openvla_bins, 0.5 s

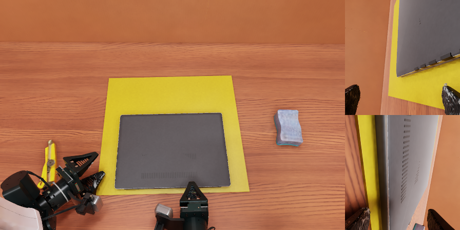R 52 207 701, 0 -62 78, -4 -78 -62, 51. L -205 138 708, 67 -51 53, 4 75 67, 82. Camera 753, -1 -47 -88

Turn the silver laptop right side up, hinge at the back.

127 128 134 128 126 129 135 127 127 128 128 128 128 222
